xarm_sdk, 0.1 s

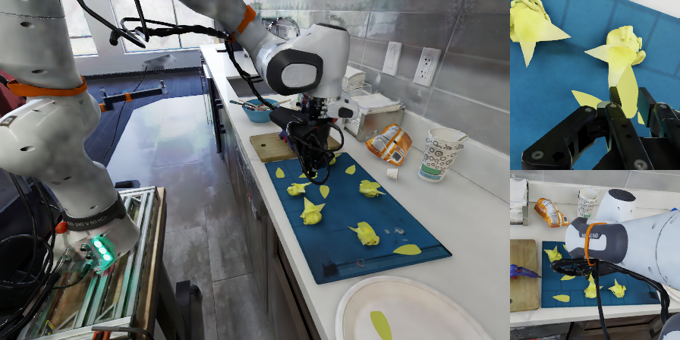R 547 -10 67, -3 3 -100, -25 97 3, 24. Camera 289 -535 451, 17 82 -55, 97 -22 -4
arm.set_servo_cartesian([546.9, -10.3, 66.5, 178.1, -1.5, -165.5])
arm.set_gripper_position(232)

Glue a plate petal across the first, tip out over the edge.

arm.set_servo_cartesian([555.6, 23.7, 74.6, 179.7, -0.1, -150.6])
arm.set_gripper_position(0)
